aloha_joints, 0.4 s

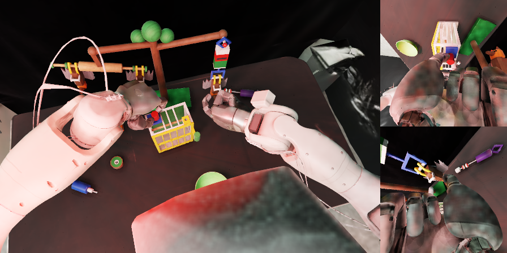R joints 28 -43 56 110 128 -13 25, 504 -143 177, 94 -11 -32, -13 -99 -4, 42, tips -47 -71 200, -43 -120 199, -23 -78 100, -3 -80 92, 15 -86 82. L joints 94 -46 -3 97 -116 24 7, 476 58 200, 8 -6 -100, 76 -64 10, 15, tips -39 89 191, -40 114 194, -19 78 98, 0 79 93, 19 85 82. Camera 190 34 806, 35 -10 -93, -27 -96 0
[1.634, -0.795, -0.048, 1.702, -2.019, 0.417, 0.126, 0.15, -0.039, 0.089, 0.191, -0.040, 0.114, 0.194, -0.019, 0.078, 0.098, 0.000, 0.079, 0.093, 0.019, 0.085, 0.082, 0.483, -0.757, 0.979, 1.919, 2.242, -0.232, 0.432, 0.44, -0.047, -0.071, 0.200, -0.043, -0.120, 0.199, -0.023, -0.078, 0.100, -0.003, -0.080, 0.092, 0.015, -0.086, 0.082]

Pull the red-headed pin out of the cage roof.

[1.634, -0.794, -0.048, 1.701, -2.020, 0.415, 0.126, 0.38, -0.043, 0.081, 0.194, -0.042, 0.120, 0.196, -0.019, 0.078, 0.098, 0.000, 0.079, 0.093, 0.019, 0.085, 0.082, 0.483, -0.757, 0.979, 1.919, 2.242, -0.232, 0.432, 0.47, -0.047, -0.071, 0.200, -0.043, -0.119, 0.199, -0.023, -0.078, 0.100, -0.003, -0.080, 0.092, 0.015, -0.086, 0.082]
